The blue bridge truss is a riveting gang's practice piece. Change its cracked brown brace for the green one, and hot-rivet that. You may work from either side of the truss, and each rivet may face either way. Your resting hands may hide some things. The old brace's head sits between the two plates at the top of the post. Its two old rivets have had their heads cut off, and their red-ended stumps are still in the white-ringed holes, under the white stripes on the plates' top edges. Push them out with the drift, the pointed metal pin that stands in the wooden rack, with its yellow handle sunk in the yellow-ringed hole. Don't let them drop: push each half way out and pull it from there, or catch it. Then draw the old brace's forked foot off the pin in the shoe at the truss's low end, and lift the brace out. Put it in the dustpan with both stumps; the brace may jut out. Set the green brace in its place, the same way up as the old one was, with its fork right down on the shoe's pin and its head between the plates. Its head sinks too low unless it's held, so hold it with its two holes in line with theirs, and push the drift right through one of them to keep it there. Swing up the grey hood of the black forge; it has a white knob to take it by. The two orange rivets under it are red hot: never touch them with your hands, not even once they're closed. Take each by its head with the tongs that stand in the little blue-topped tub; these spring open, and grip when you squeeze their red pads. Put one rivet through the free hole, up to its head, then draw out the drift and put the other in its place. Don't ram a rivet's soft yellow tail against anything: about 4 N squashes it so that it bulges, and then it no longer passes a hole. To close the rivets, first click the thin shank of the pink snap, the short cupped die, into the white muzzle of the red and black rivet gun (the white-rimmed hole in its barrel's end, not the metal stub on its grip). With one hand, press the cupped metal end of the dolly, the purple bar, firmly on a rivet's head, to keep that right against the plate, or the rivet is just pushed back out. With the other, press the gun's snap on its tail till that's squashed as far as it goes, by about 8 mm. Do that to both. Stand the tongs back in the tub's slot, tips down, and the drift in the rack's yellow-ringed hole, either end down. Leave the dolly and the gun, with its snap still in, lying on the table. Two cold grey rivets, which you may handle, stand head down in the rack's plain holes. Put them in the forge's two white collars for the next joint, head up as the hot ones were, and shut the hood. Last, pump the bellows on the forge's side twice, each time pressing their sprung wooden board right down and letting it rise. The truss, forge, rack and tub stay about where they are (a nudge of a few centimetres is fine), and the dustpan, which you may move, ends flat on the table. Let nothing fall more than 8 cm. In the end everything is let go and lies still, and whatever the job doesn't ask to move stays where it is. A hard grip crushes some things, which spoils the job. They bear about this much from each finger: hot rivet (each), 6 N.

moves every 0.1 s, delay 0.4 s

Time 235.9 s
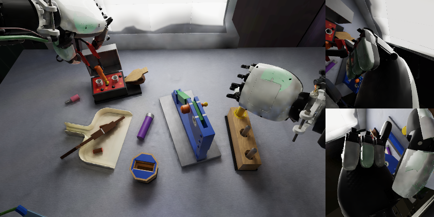C556 R553592320493597523585518450035 L451575345505600503571494570036

R503501504495509508500 L502497486495496489500
R502501504495509508500 L502497486495496489500
R502501505495509507500 L502497486495496490500
R503501505495509507500 L502496486495497490500
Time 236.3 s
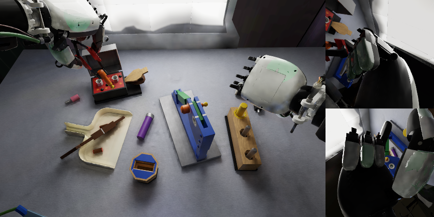C556 R555592321487597518576522439035 L452575340519598497566489574036

R503502505496509507500 L503495486495497489500
R502501504498506505500 L500497490497498493500
R501501504497506504500 L500497490497498494500
R502501505497507506500 L503496488495498492500
